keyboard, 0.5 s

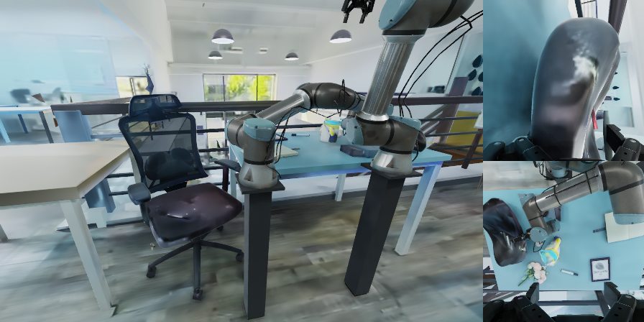R 558 -314 1140, -3 96 29, -98 3 -18, 87. L 882 273 1298, 83 27 49, 26 -96 10, 88. Camera 350, 0 34 94, 100 0 0

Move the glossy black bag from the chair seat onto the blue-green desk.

L> a16 f8 s9 k3 j6
